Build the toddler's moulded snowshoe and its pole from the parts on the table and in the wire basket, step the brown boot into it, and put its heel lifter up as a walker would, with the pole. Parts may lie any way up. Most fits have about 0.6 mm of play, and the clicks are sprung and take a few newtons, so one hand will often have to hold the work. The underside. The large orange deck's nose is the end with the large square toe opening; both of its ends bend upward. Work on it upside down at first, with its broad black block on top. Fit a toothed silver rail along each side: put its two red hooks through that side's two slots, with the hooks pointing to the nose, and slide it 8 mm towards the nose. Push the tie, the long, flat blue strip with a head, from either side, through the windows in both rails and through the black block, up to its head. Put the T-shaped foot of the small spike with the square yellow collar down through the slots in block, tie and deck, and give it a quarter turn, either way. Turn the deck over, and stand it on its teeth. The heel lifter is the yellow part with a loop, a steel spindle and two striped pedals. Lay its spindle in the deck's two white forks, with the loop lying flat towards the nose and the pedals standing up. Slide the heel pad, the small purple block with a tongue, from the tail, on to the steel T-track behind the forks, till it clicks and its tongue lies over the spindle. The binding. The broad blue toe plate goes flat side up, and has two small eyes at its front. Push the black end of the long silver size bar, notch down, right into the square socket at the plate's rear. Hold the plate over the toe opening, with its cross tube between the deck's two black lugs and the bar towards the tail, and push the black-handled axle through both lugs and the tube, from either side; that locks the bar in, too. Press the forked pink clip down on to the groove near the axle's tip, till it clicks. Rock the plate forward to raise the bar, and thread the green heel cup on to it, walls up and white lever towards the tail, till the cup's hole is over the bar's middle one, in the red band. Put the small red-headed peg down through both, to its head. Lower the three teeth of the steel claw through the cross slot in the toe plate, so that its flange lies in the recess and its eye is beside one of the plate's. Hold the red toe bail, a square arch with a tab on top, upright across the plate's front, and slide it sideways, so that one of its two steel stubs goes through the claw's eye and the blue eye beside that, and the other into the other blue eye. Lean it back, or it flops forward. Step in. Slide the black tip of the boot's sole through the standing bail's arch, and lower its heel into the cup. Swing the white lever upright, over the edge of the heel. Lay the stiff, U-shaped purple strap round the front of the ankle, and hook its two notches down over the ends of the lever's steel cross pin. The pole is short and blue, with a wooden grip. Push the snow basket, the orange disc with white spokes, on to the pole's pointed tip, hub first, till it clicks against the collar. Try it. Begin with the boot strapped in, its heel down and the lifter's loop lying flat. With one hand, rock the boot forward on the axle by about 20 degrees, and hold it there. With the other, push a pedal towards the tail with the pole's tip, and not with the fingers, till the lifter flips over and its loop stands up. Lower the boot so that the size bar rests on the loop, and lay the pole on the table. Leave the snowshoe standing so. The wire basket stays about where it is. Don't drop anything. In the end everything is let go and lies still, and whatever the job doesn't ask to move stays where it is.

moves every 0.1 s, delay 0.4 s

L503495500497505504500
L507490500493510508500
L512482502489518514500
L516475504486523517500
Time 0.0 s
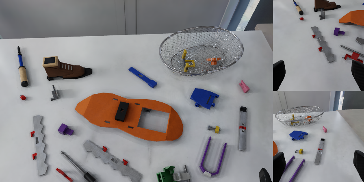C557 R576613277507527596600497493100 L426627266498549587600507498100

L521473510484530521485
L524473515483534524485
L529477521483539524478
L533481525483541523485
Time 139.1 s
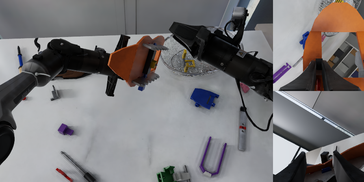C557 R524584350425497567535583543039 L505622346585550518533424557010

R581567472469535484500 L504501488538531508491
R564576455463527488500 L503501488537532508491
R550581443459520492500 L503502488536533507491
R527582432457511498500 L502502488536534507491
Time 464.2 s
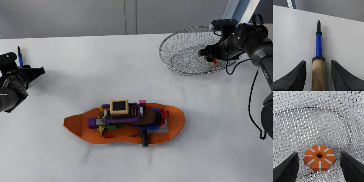C557 R569648385495588547599500511060 L397652373465549580592501539038

R501507497498500500460 L502511497497500499500
R501507497498500500460 L502513496496500498500
R501508497497500500460 L502512496496500499500
R501507497 L502511496497501499500
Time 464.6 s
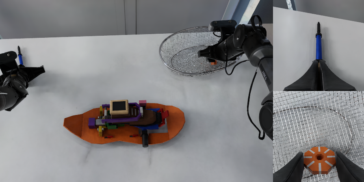C557 R569649385495588547599500511046 L396652375465548580592501539002

R501506497 L502510496497501499500
R501506497 L502510497497501499500
R501506497 L502509497
R501506497 L502509497
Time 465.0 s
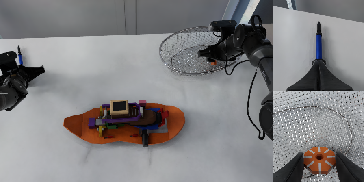C557 R569649386495588547599500511046 L396652375465549580592501539000

R501505497 L502508497
R501505497 L501507497
R501505497 L501507497
R501504498 L501506498
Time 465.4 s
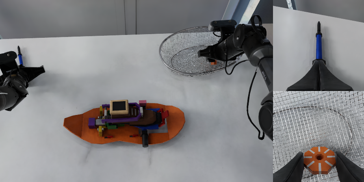C557 R569649386495588547599500511046 L396652375465549580592501539000

R501504498 L501506498
R501504498 L501506498
R501503499 L501505498
R501503499 L501505498
R501503499 L501505498
R501503499 L501505498
R501502499 L501505498
R501502499 L501505498
R501502499 L501505498
R500502499 L501505498
R501502499 L501505498
R501502499 L501505498
R501497498 L501505498499500500538
R501491497 L501505498499500500538
R502482496 L501505498499500500528
R503473494500501500490 L500501499500500500508
R501463494 L498487504504499501500
R500455497503500499490 L498488504503499501500
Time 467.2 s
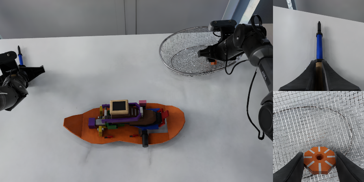C557 R569649386495588547599500511046 L396653374466549580592501539020

R497452502506500499490 L498488504503500502500
R496447507508500500490 L498489504503499501500
R496446510510500500490 L498490504503499501500
R495448510510500500490 L498490503503499501500
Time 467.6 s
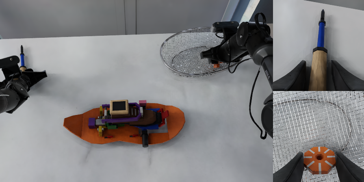C557 R571649381496592540599500510046 L398657373467553578592501538038

R495452510510500500490 L498491503
R496454511510500500490 L498491503
R496457511510499500490 L498492503
R495456511510499500490 L499494502
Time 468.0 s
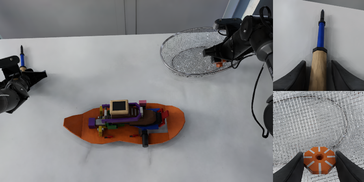C557 R572645379496593537599500510046 L397657373467553578592501538038

R495457510510499500490 L500495502
R494456510510499500490 L500497501
R494460510510499500490 L500498501
R494461511510499500490
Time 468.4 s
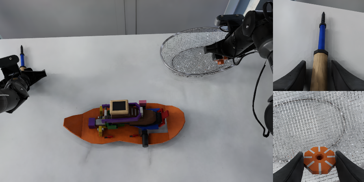C557 R572641379496593537599500510046 L397656373466552578592502539038

R495463511511499500490
R495464511511500500490
R494465511510500500490
R495465513511500500490
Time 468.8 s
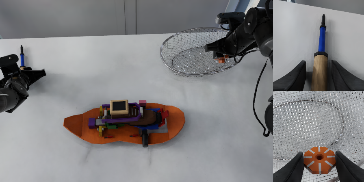C557 R571639378496593537599500510046 L397656373466552579592501539038

R495470511509499500490
R495478508507499500490
R495489505504499500490
R497498502
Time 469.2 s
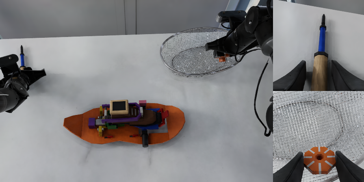C557 R571637379496592539599500510046 L397656373466552579592501539038

R498502500
R500503499
R500503499
R500503499
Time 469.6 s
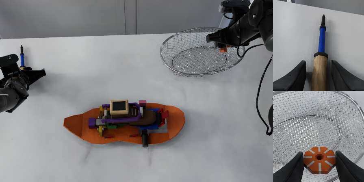C557 R570629382496589546599499510046 L397655373466551579592501539038

R501503499
R501502499
hold
hold
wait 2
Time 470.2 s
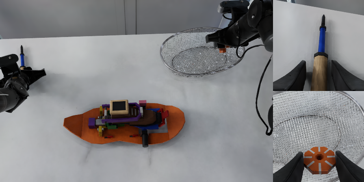C557 R570630382496589546599499511046 L397655373466551579592501539038

L500501500500503500500
L500502500500505500500
L501504500500506500500
L500507498499505500500
L500510497498503500500
L500511496497502499500
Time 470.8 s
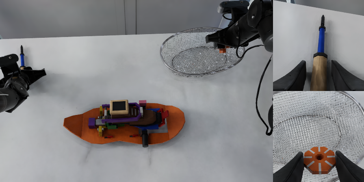C557 R570630381496589546599499511046 L397655374467551580593501538038

L500513496497501499500
L499514495497500499500
L499515495497500499500
L499516495497500499500
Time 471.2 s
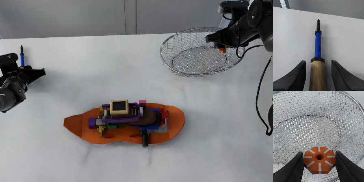C557 R570630381496589546599499511046 L397654375471549582594502533038

L498515495497500499462
L498513495497500499462
L498512495497500499477
L498511495497500499481
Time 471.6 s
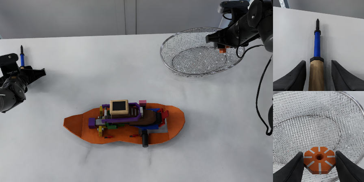C557 R570630381496589546599499511046 L398654375471549582595501532038

L498511495497500499482
L498511496498500500482
L499510496
L499509496
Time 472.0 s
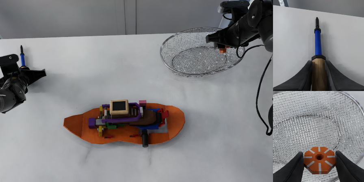C557 R570630381496589546599499511046 L398655375472549582595501532020

L499509496
L500500500500500500490
hold
hold
